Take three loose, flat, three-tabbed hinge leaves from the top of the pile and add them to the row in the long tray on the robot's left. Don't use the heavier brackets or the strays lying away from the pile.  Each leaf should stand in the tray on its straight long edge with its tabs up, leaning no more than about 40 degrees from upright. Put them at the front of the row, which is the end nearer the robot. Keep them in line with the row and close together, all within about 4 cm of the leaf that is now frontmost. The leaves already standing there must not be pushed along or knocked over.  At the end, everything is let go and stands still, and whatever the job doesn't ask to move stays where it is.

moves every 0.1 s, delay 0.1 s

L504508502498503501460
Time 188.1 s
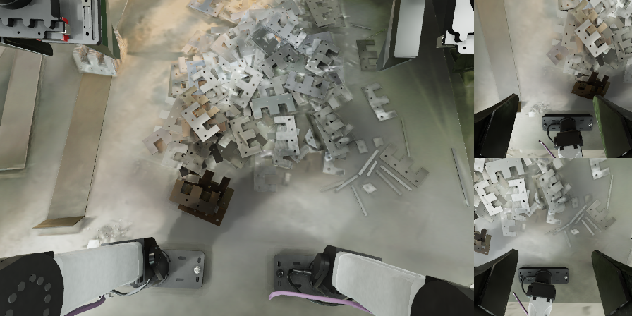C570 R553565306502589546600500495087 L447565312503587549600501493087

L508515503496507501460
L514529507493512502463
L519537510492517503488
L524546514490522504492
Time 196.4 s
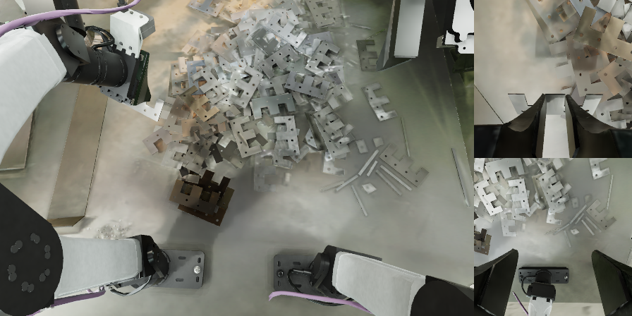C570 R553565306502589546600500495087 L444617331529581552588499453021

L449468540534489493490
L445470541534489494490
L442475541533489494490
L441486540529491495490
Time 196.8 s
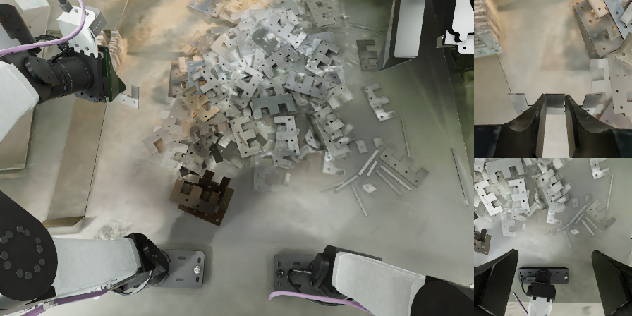C570 R553565306502589546600500495087 L429616337526563573595499468021

L440492537526492496490
L443493536524494498490
L445493533523495500490
L453491530520497503490
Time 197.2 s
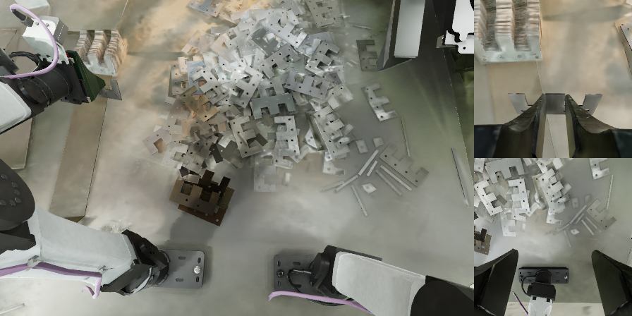C570 R553565306502589546600500495087 L413623344522550584597493479021

L458486528518498505490
L468475525516500507490
L474467523515500508490
L479467519513500508490
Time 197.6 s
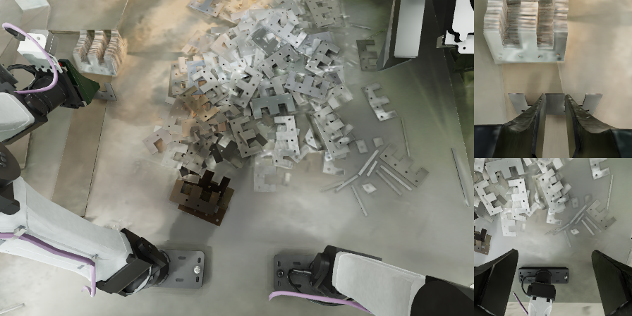C570 R553565306502589546600500495087 L406629347521543588598490481021

L481470516511500508490
L482472515510500507490
L482473514509500507490
L484477512508500506490
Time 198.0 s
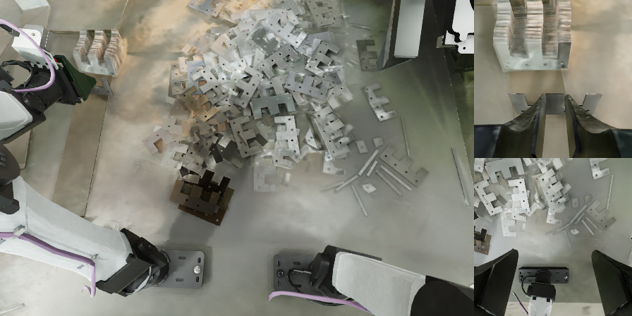C570 R553565306502589546600500495087 L404626349520540590598494481021

L490486506505500504490
L496495502502500502490
hold
hold
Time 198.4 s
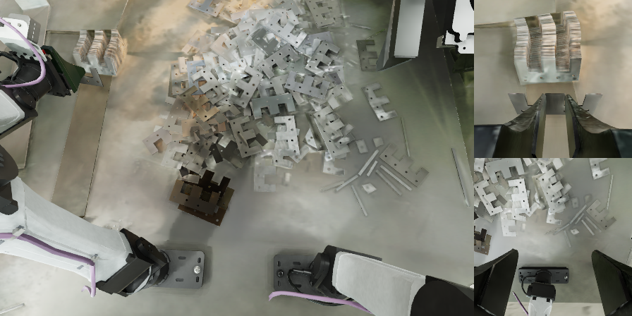C570 R553565306502589546600500495087 L401621352518535592598499481021

hold
L500504509502498500490
L500508517504496500490
L500512524505494499490
L500512526505492499490
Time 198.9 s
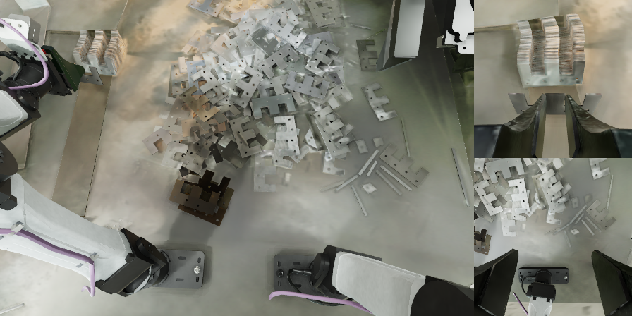C570 R553565306502589546600500495087 L400622354517533593598499482021

L500508525505492500490
L498503521504493501490
L496502518503494501490
L495501515502495501490
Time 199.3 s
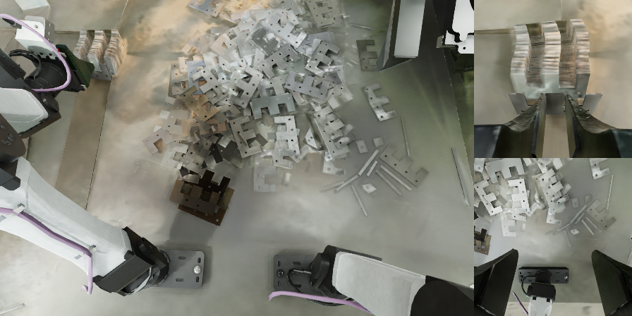C570 R553565306502589546600500495087 L401627360514530594599499485021

L497502513501496501490
L499505510500496500490
L499506509500497500490
L499507507500497500490
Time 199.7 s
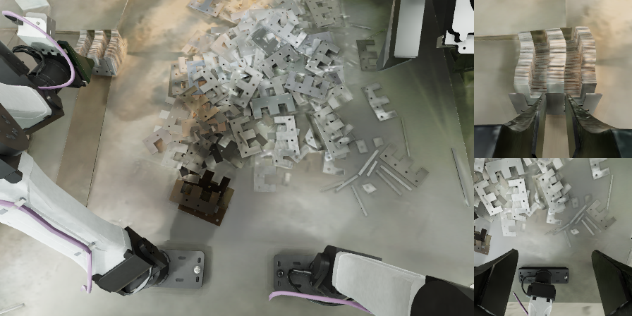C570 R553565306502589546600500495087 L401627363513528595599500487021

L499507505500497500490
L499505504500497500490
L500504504500497500490
L500504503500497500490
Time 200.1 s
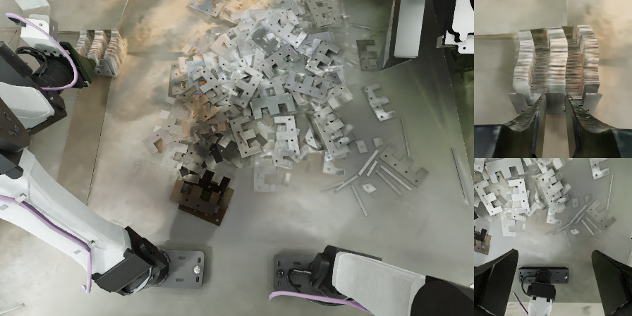C570 R553565306502589546600500495087 L400629364513528595599499487021

L500504503499497500490
L500504503
L501504503
L501504502
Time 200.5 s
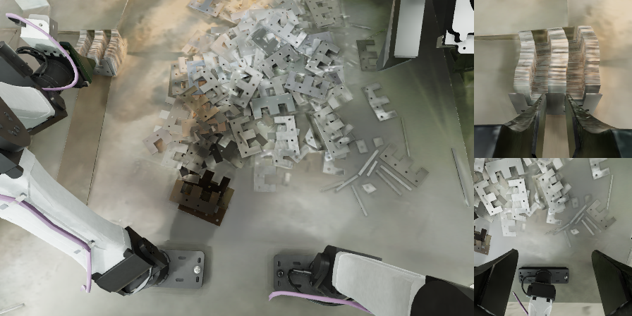C570 R553565306502589546600500495087 L400629364512528595599500487021

L501503502
L499502501
L499502500
hold
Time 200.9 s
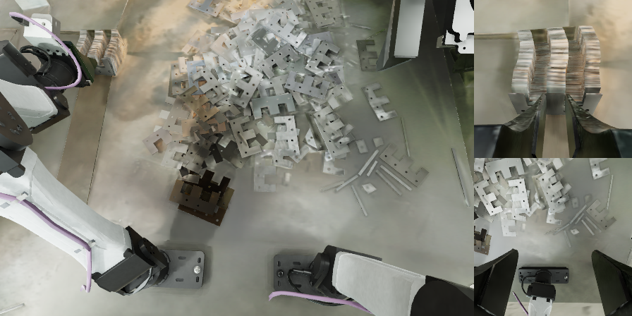C570 R553565306502589546600500495087 L401629364510529595599500489021

hold
hold
hold
L500500500500500500515
L500500500500501500515
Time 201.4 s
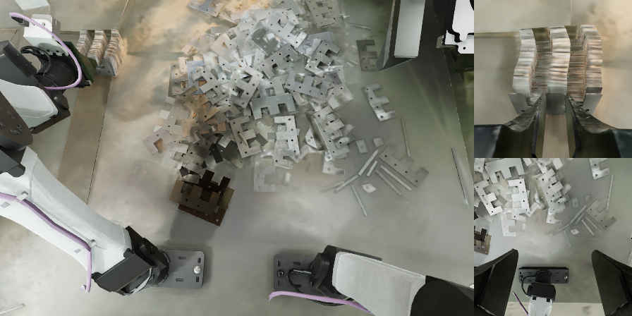C570 R553565306502589546600500495087 L400630364510529595599499490021

L500500500500500500514
hold
hold
hold
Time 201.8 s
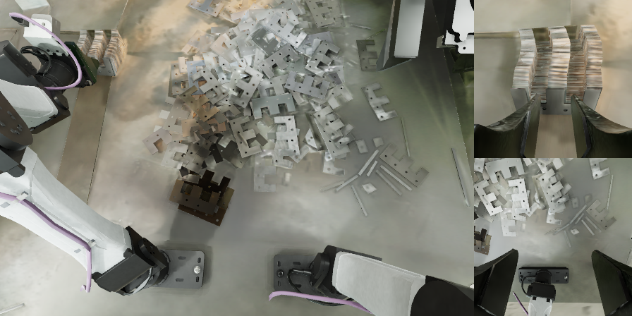C570 R553565306502589546600500495087 L400629364510529595599499490035

L500495490
L499491480
L513483472496505504500
L529474466492510508500
L545466466487515513500
L557470465483518515500
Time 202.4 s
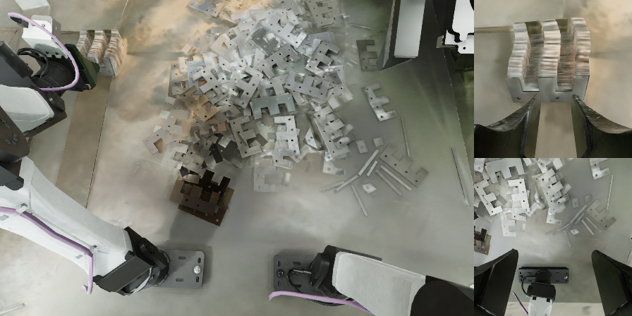C570 R553565306502589546600500495087 L403625359511532594599503487035

L570487462477521515500
L572503457472520515500
L568512453470518516500
L564510452470517518500
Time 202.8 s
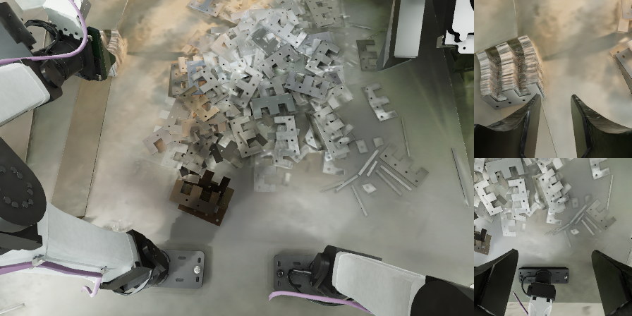C570 R553565306502589546600500495087 L424614354524547585593515466035

L561505453472517519500
L559501453474517520500
L557503451474517520500
L555506450474517521500
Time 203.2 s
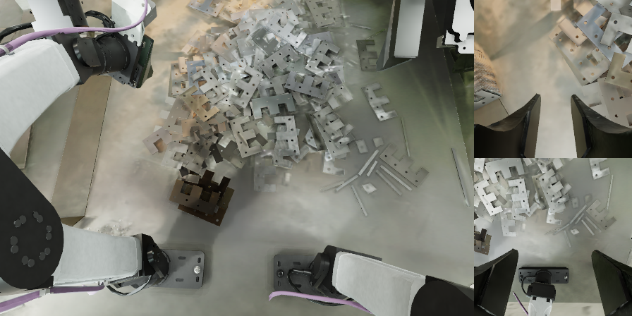C570 R553565306502589546600500495087 L447615346529569566581519444035

L554508450474516521500
L552509449474516521500
L551513449474516522500
L549520449473515522500
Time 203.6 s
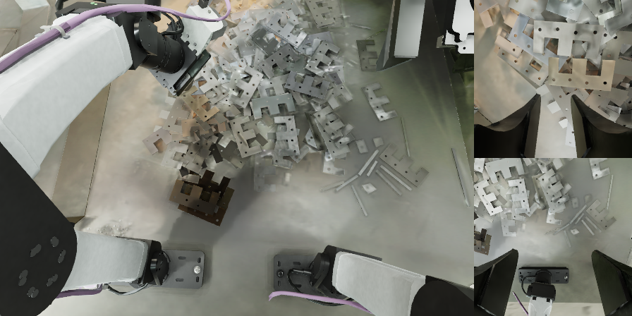C570 R553565306502589546600500495087 L471615337528585545562520424035

L547526448471513523500
L544525448472512523500
L537522451474510522500
L531518454477509521500
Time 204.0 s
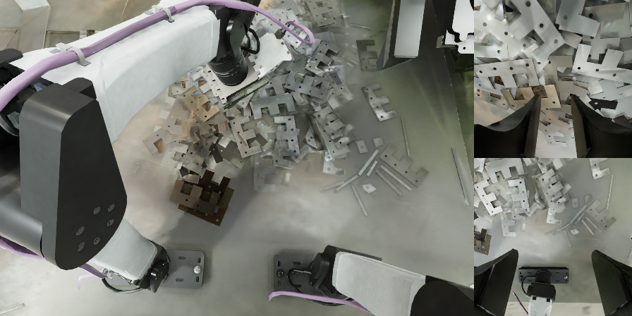C570 R553565306502589546600500495087 L494622328519596523541513410035

L517514459480506519500
L508511463482504517500
L493505470486501514500
L485501476489500511500
